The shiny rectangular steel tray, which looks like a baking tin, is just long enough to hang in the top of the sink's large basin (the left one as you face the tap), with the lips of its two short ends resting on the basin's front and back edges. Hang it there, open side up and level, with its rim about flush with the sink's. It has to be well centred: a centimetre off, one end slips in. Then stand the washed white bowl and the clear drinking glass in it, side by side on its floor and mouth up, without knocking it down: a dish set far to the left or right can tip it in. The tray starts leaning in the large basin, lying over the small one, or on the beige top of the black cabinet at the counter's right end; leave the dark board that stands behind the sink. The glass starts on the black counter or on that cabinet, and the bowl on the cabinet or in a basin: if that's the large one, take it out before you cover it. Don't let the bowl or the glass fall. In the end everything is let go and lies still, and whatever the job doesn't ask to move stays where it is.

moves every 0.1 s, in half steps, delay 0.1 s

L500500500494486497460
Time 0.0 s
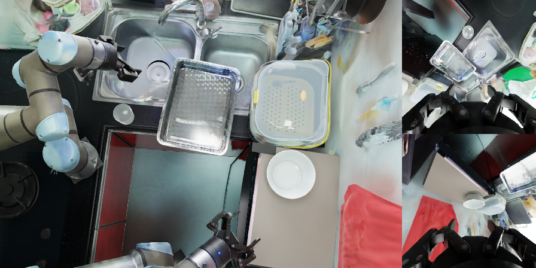C579 R532772240569554548442501582087 L445773360539589525443501582087

L500500500488472491460
L500500500489476493460
L500500500495490496467
L500500500500500500484
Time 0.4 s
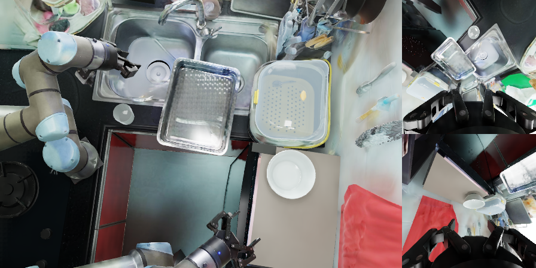C579 R532772240569554548442501582087 L445773360539589525434508575049

L500500500500500500489
hold
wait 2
L507510500498496501500
L529540502494490501500
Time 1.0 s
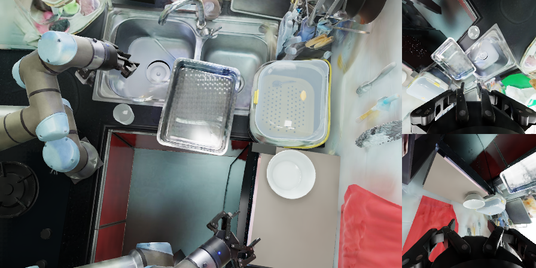C579 R532772240569554548442501582087 L445773360539589525434508575036

L556584500489482502500
L575630498483474503500
L582666490479468503500
L576694484477462504500
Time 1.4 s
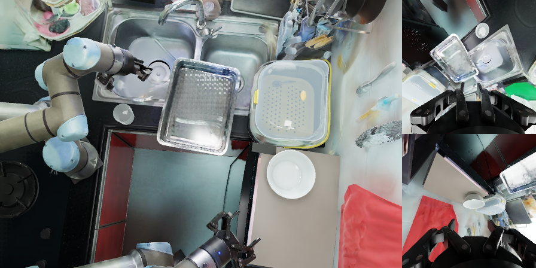C579 R532772240569554548442501582087 L455789360535591523425513565036

L561710474477458504500
L537712467478456506500
L514702464481458506500
L494680462483462507500
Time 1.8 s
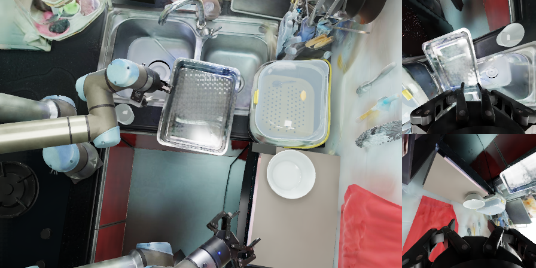C579 R532772240569554548442501582087 L465826355527595518411518541036

L483650466488466507500
L477614472490472506500
L481570483495482503500
L491530492497492502500
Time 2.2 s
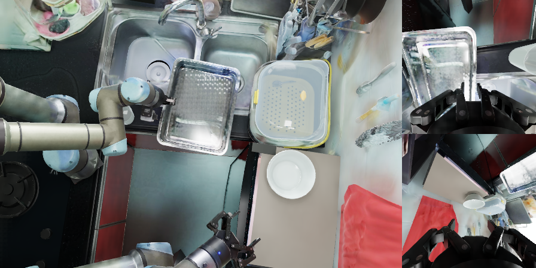C579 R532772240569554548442501582087 L462852349520597515404517521036

L497508499
L500502500
hold
hold
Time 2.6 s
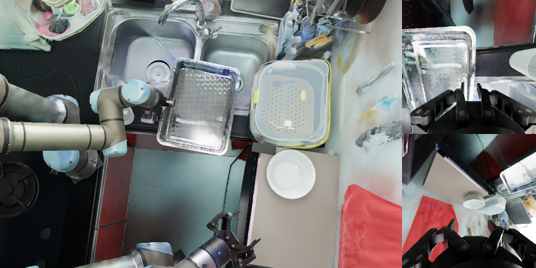C579 R532772240569554548442501582087 L461855349519597514403517518036

hold
L503510501
L504522502501500497500
L503530505
L503528505
L503524505
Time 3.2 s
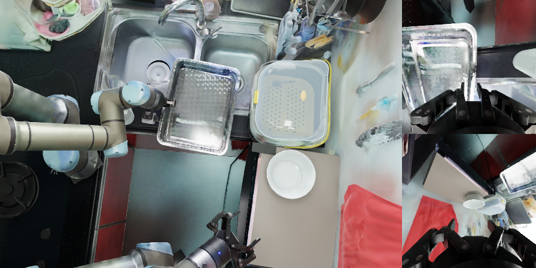C579 R532772240569554548442501582087 L462858349521597515403518519036

L502522503
L500516504
L500516504
L501514502
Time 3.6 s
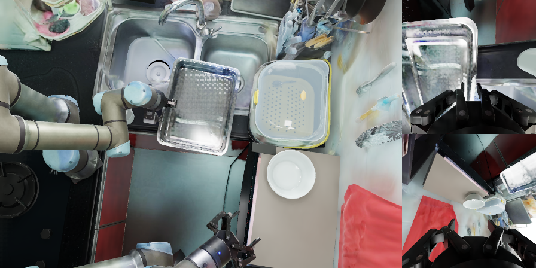C579 R532772240569554548442501582087 L463861350521597515403518519036

L501516502
L501514502
L501514502
L501512502
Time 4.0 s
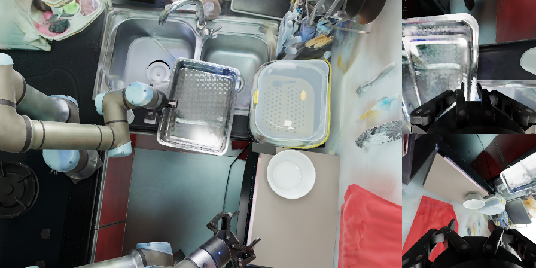C579 R532772240569554548442501582087 L463864350521597515403518519036

L501510502
L499508503
L499508503
L499508503
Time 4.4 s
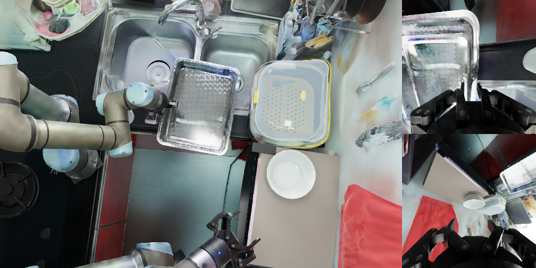C579 R532772240569554548442501582087 L464866350521597515403518519036

L501508502
L500508500
L500506500
L498506501
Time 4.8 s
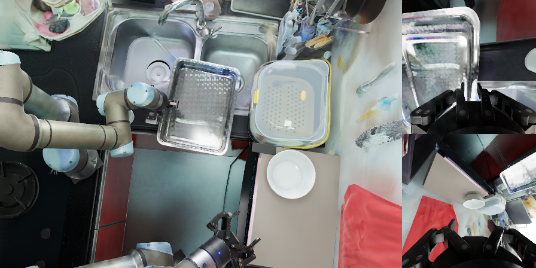C579 R532772240569554548442501582087 L464867351521597515403518519036

L499506503
L501508502
L501508502
L500506500
